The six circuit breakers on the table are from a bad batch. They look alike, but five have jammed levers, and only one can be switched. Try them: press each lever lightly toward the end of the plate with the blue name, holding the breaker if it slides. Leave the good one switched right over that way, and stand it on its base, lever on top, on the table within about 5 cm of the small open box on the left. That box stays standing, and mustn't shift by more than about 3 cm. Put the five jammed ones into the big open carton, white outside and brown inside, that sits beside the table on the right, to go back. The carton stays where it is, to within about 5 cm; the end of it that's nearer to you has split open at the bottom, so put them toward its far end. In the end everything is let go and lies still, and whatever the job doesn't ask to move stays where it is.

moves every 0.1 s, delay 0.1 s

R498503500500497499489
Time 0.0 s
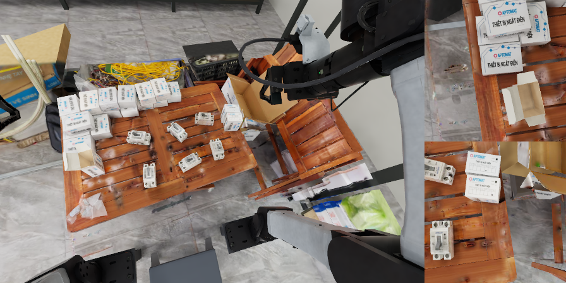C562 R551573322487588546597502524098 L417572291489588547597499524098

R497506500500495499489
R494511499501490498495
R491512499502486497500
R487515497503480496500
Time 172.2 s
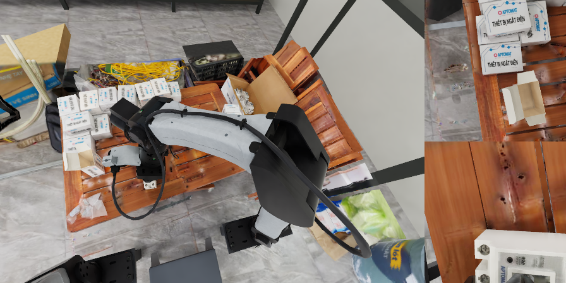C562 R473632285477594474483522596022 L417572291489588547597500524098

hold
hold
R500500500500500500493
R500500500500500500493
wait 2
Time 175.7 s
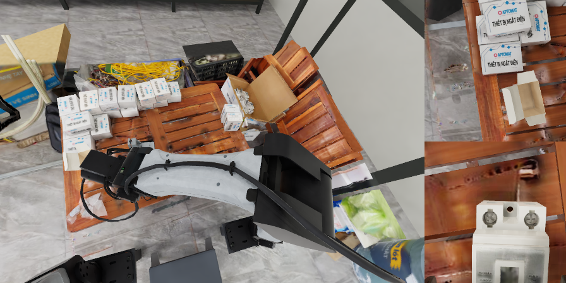C562 R471638287489594532598505519060 L417572291489588547597500524098

R503508507506504496500
R502508505505503496500
R502509504504502496500
R502508503504502497500
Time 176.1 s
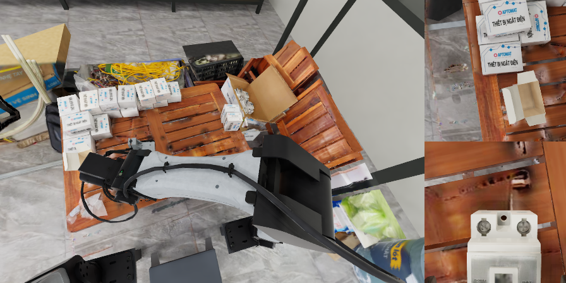C562 R472638288490594534598504518060 L417572291489588547597500524098

R502508503503502497500
R502508503503501497500
R502508503503501497500
R502508502503501497500
R502507502503501497500
R501507503503501497500
R501507503503501497500
R501507502503501497500
R501507502503501497500
R501507503503501497500
R501507503503501497500
R501507503503501497500
R501507503503501497500
R501507503503501497500
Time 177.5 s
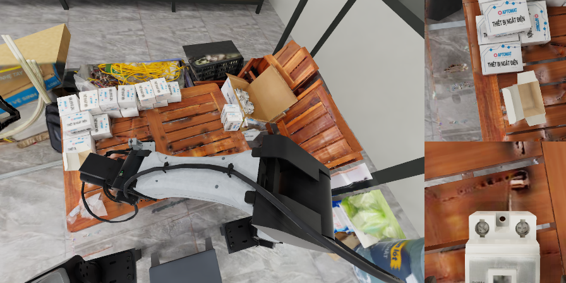C562 R472638288491593534598504517060 L417572291489588547597500524098

R501506502503501497500
R500503501503501498500
hold
hold
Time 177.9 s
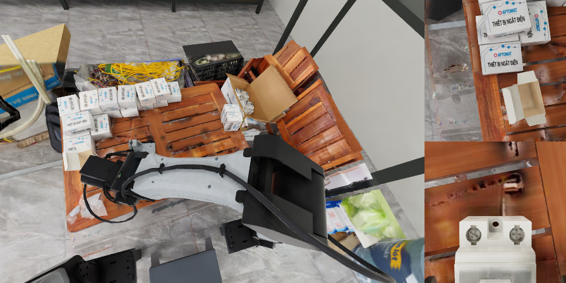C562 R473640289493593536599501517060 L417572291489588547597500524098

hold
hold
hold
hold
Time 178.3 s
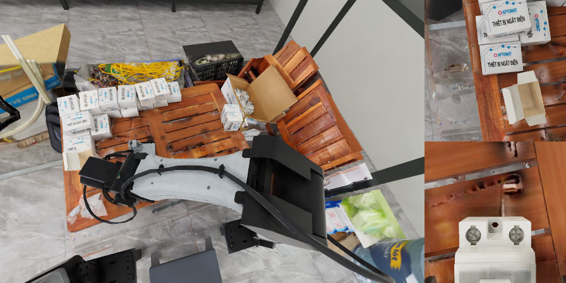C562 R473640289494593537599500517060 L417572291489588547597500524098

hold
hold
R498499500500500501460
R498499500500500501460
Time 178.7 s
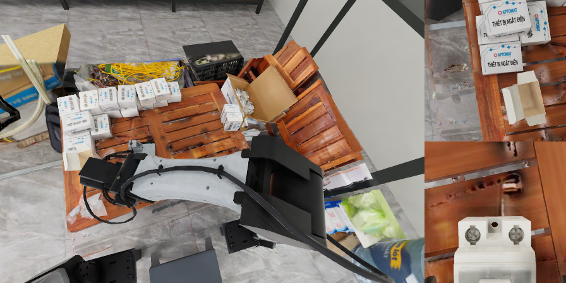C562 R473640289494593537599500516040 L417572291489588547597500524098

R499499500500500501460
R499499500499500500470
R499499500500500500470
R498499500500500501470
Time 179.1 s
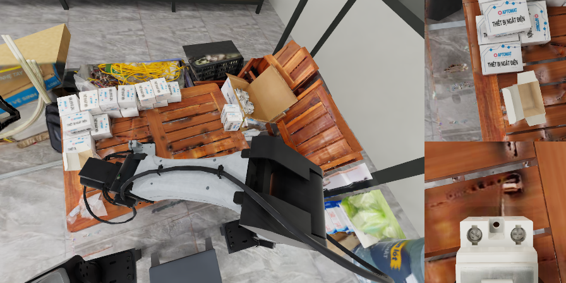C562 R473640289494593537599500516030 L417572291489588547597500524098

R497491501
R496484500
R492479501500495501490
R487478502500489503490
R484478502500482503490
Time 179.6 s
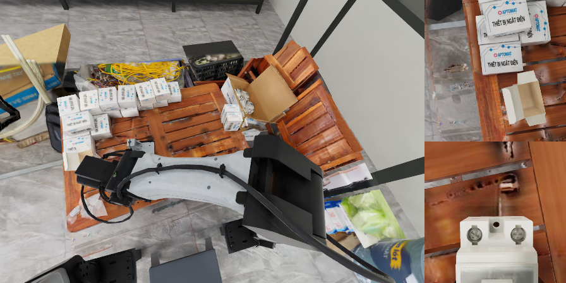C562 R472638289495593537598498518030 L417572291489588547597500524098

R481476501500476502490
R475474502500473503490
R470474503500471504490
R470478503500470504490
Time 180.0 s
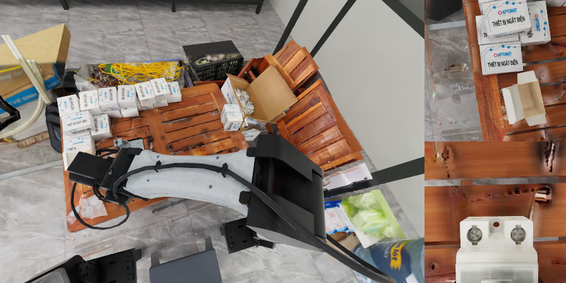C562 R467634288487593535592497540030 L417572291489588547597500524098

R471483504499470504490
R472489504499470502490
R472493504499470501490
R473503503499471501490
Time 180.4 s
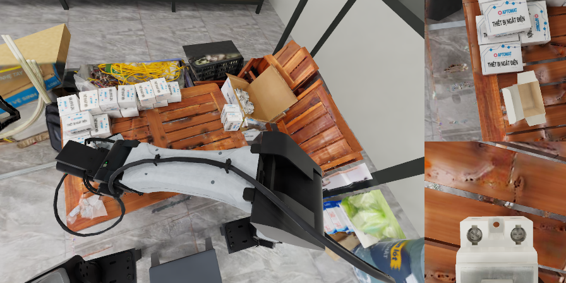C562 R458631289477592530577499563030 L417572291489588547597500524098

R477508502499474501490
R483507502499480501490
R488506502499487501490
R490504503499492502490
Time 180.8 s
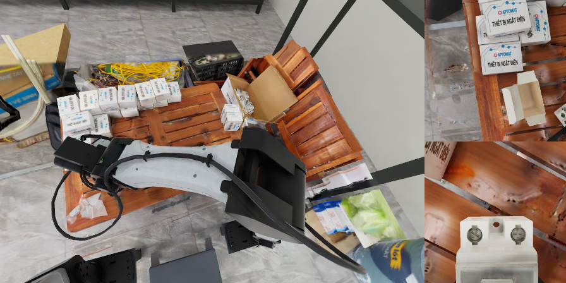C562 R453636289472593525563498577030 L417572291489588547597500524098

R491504504499495503490
R493504504499496503490
R495505503498497502490
R498507503498498501490
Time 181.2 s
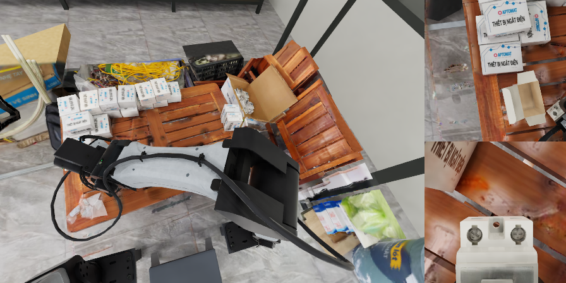C562 R451637289470592525561499579030 L417572291489588547597500524098

R499510503
R500507503
R502506502
R503505501
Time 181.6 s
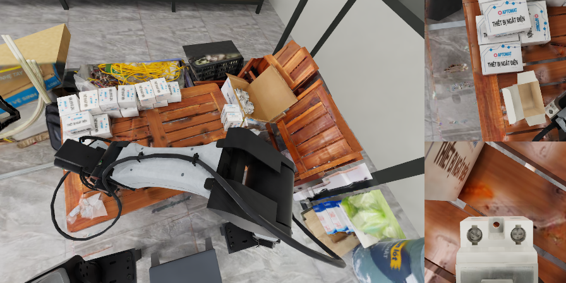C562 R450639289469592525561499579030 L417572291489588547597500524098

R503504501
R503504502
R503504502
R503504502
R503504502
R503504502
R503504501
R503504500
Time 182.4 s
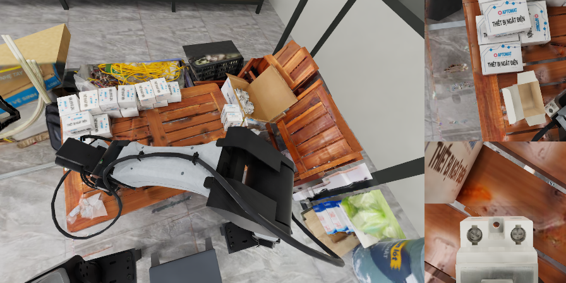C562 R450639290469592524561500579030 L417572291489588547597500524098

R503504500
R503503500
hold
hold
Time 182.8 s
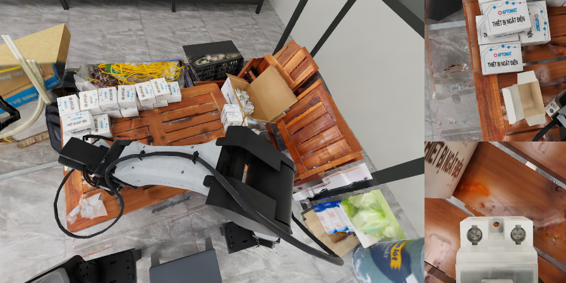C562 R451640290469592523560500580030 L417572291489588547597500524098

hold
hold
R500499500500500500526
R500499500500500500526
R500499500500500500521
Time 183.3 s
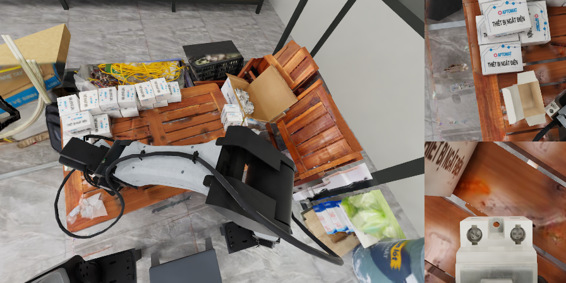C562 R451640290469592522560501580054 L417572291489588547597500524098

hold
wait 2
R500491500
R500483500
R499466501
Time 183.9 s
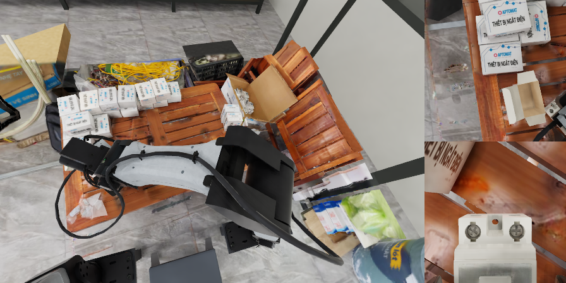C562 R453641289472594521560499580055 L417572291489588547597500524098

R494447502501500504500
R498429503502500507500
R504417502503500509500
R508423502503500509540
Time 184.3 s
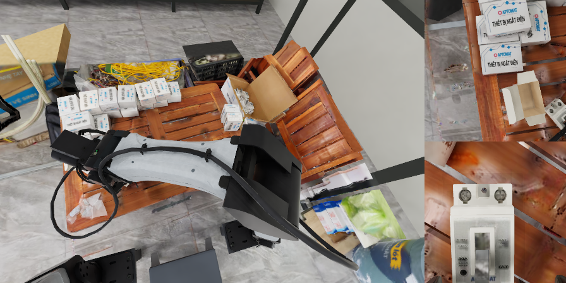C562 R457628289477595520560498580055 L417572291489588547597500524098

R507434502503500509540
R503457502502500506521
R499473501501500505500
R496481501501500505500
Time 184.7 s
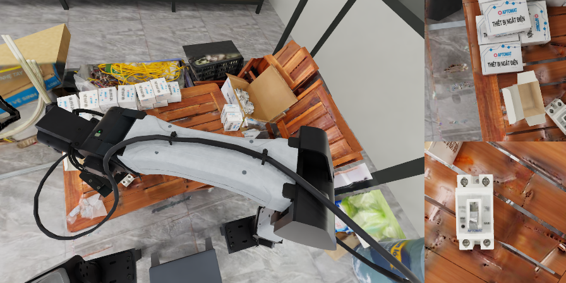C562 R459615289473594522560499580097 L417572291489588547597500524098

R497483501501500505500
R497483501501500504500
R497483501501500504500
R497483501502500504500
R496483501502500505500
R496483501502500505500
R496483501502500505500
R496483501502500505500
R496483501502499505500
R496483501502500505500
R496483501502500505500
R496483501501500505500
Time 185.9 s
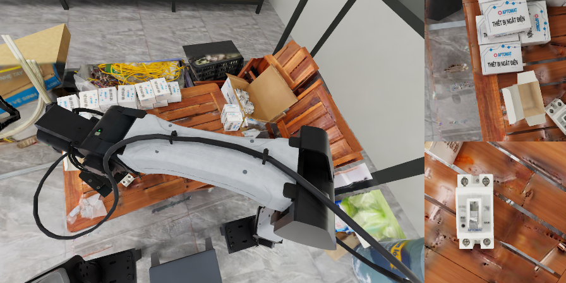C562 R459615289473594521560499580097 L417572291489588547597500524098

R496483501501500505500
R496483501502500505500
R496483501502500505500
R496483501502500505500
R496483501502500505500
R496483501502500505500
R496483501502500505500
R496484501502500504500
R496487501501500503500
R498493501
R500497500
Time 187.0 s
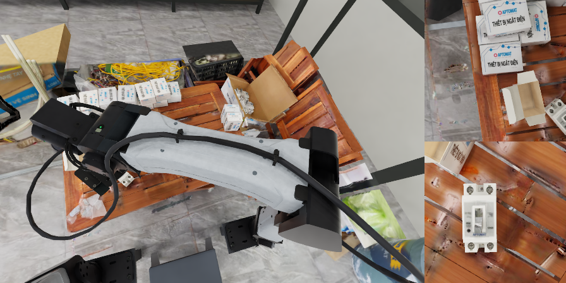C562 R458612289470593522560501580097 L417572291489588547597500524098

R500498500
R500498500
R500498500
R500498500
R500498500
R501498500
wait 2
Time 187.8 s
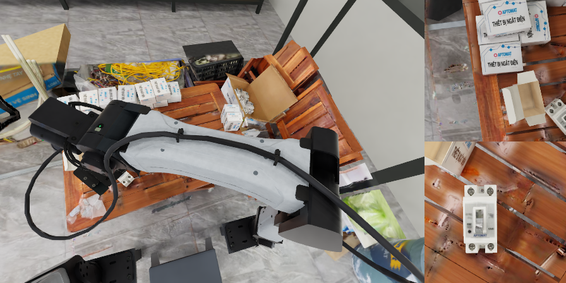C562 R458611289469593522560501580097 L417572291489588547597500524098

hold
hold
hold
hold
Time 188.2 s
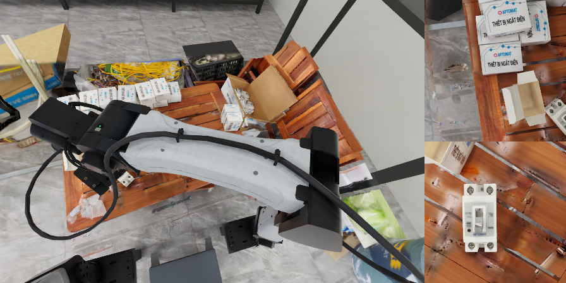C562 R458612289470593522560500580097 L417572291489588547597500524098

done
